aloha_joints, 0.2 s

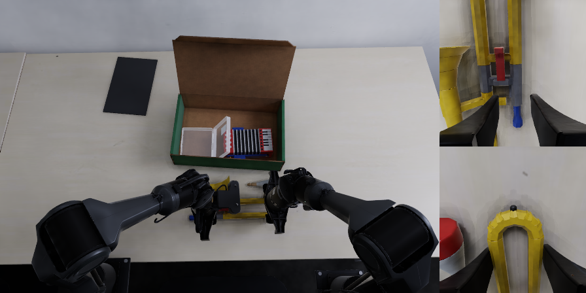R joints 35 104 -42 15 31 108, 209 -121 15, -1 15 -99, -100 -8 0, 55. L joints -51 104 -54 -8 43 40, 179 46 48, -3 -9 -100, -100 -9 3, 35. Camera 9 -2 911, 39 3 -92, 5 -100 -1
[-0.899, 1.812, -0.949, -0.148, 0.752, 0.694, 0.35, 0.607, 1.807, -0.731, 0.270, 0.542, 1.878, 0.55]

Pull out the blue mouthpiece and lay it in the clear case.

[-0.861, 1.712, -0.825, -0.123, 0.724, 0.723, 0.36, 0.607, 1.807, -0.731, 0.270, 0.542, 1.878, 0.14]
